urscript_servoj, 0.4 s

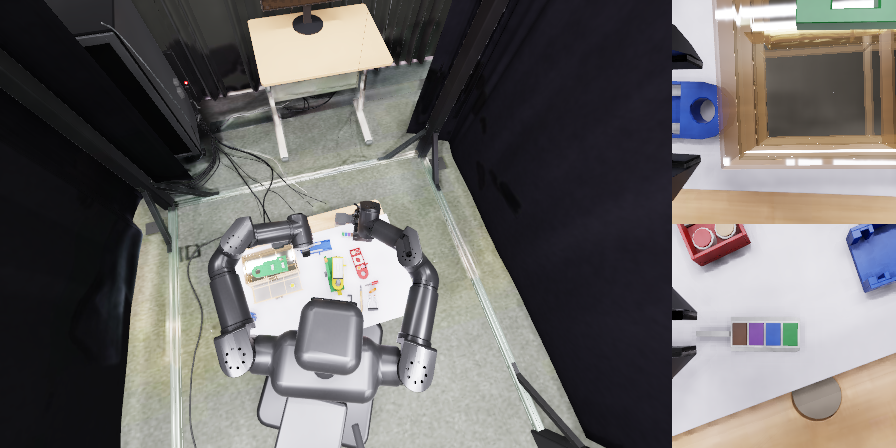R joints -90 -13 123 -67 -47 42 48, 537 -111 67, 0 -1 -100, 100 -1 0, 18. L joints -95 27 -120 -94 -101 -63 13, 440 151 66, 0 0 -100, 95 32 0, 66. Camera 66 -6 1294, 38 2 -92, 8 -100 2
servoj([-1.5718, -0.2261, 2.1439, -1.1762, -0.8176, 0.7283, 0.8342]) # right
rq_move(211) # right
servoj([-1.6540, 0.4664, -2.0863, -1.6339, -1.7582, -1.0911, 0.2212]) # left
rq_move(93) # left

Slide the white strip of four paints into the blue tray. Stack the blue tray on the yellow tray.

servoj([-1.5120, -0.2244, 2.0805, -1.1490, -0.7466, 0.7573, 0.8494]) # right
rq_move(209) # right
servoj([-1.6337, 0.4681, -2.0943, -1.6259, -1.7700, -1.0741, 0.2145]) # left
rq_move(94) # left
